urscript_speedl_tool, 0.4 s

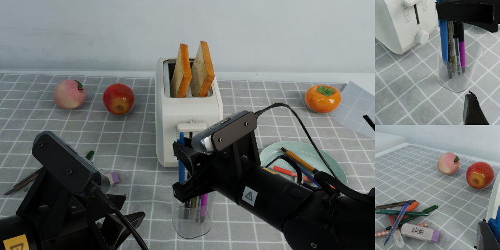R 4 347 331, -65 24 72, 75 5 67, 11. L -67 334 209, 54 56 63, 75 1 -66, 27. Camera 525, 2 67 74, 100 -3 0

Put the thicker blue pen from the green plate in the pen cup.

speedl(in_tool([-0.064, 0.000, 0.010, 0.00, 0.00, 0.00]), a=5) # right
rq_move(236) # right
speedl(in_tool([0.000, 0.000, 0.000, 0.00, 0.00, 0.00]), a=5) # left
rq_move(186) # left
